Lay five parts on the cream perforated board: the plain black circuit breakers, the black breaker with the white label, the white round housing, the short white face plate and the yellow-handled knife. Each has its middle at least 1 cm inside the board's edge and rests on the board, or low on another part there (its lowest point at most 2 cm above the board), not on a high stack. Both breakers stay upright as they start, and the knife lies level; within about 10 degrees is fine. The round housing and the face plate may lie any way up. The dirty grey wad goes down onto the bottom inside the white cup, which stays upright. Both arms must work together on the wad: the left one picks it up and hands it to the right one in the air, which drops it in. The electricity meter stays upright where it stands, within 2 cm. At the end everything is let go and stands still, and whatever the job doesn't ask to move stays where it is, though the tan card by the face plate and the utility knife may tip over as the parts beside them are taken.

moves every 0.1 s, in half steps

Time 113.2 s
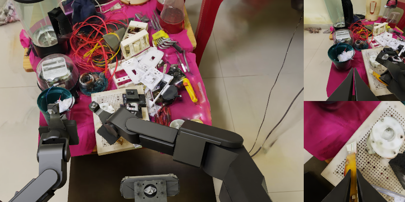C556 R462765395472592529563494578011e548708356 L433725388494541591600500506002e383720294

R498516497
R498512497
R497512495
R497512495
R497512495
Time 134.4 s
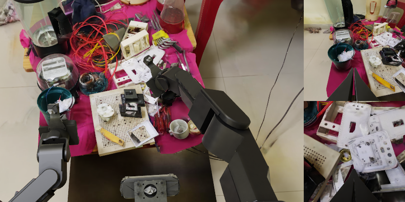C556 R498766445464583542576500566000e551693364 L433725388494541591600500506002e383720294

R496472493
R506446501506506506500
R517434508511514510500
R530446516513516513500
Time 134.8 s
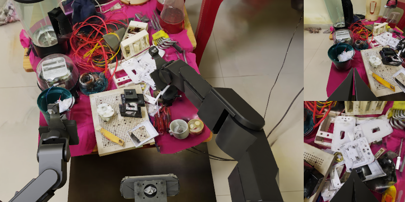C556 R503755449467580550581497558000e559693363 L433725388494541591600500506002e383720294

R542474520510516512500
R540502514505516508500
R545510514504514507500
R540510514505512508500
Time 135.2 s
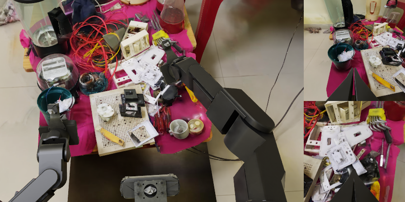C556 R512752454469575558587498549000e565693362 L433725388494541591600500506002e383720294

R541510516504514507500
R541514511502514503500
R535518506499510503500
R528522503498506501500
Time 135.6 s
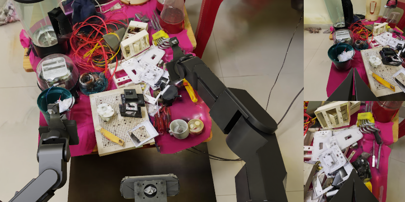C556 R517751457471572563590499544000e566693362 L433725388494541591600500506002e383720294

R525524505498506501500
R522524505
R518520505498504501500
R511516505
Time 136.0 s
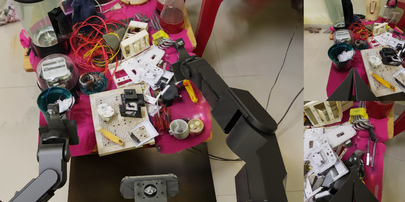C556 R522754458473572563591498541000e566693362 L433725388494541591600500506002e383720294

R505516504499504503500
R502514503e491512497
R499510498
R496508498
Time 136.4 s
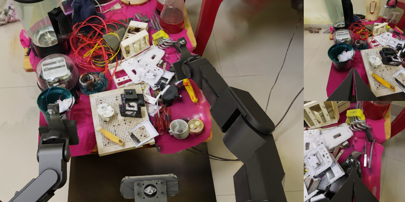C556 R523754460473571565592498540000e565694362 L433725388494541591600500506002e383720294

R494508494
R494510494
R492508496
R494508494
R494510494
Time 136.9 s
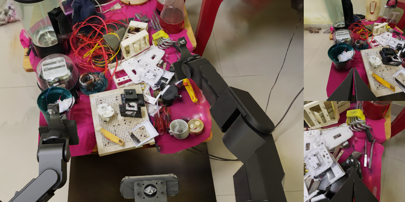C556 R523754460473571565592499540000e565694362 L433725388494541591600500506002e383720294

R496510493
R497508495
hold
R498496501
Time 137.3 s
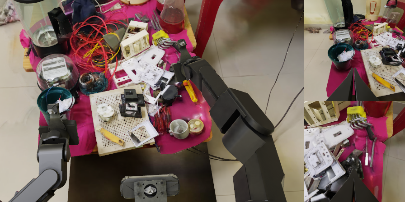C556 R523756459473572564592499540000e565695361 L433725388494541591600500506002e383720294

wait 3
R497504502
R494508502
R492514503
R498512504
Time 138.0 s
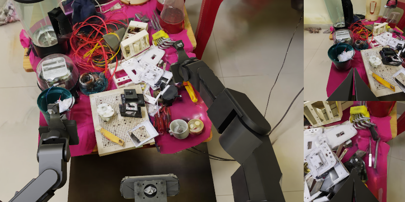C556 R520757459471572564592501540000e563695362 L433725388494541591600500506002e383720294

R505516504
R507516503
R506518501
R504512502
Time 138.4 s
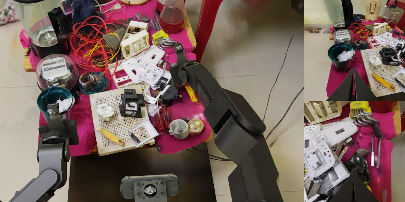C556 R520761459471572563592502540000e560695362 L433725388494541591600500506002e383720294

R507510503
R507508503
R505504504
R499500503
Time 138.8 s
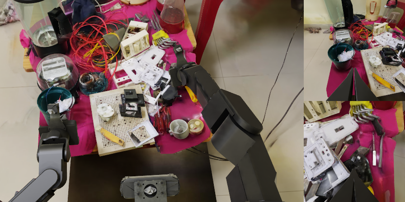C556 R519763459472572563592502539000e558695362 L433725388494541591600500506002e383720294

R496496501
R496494501
R495494496
R496494493
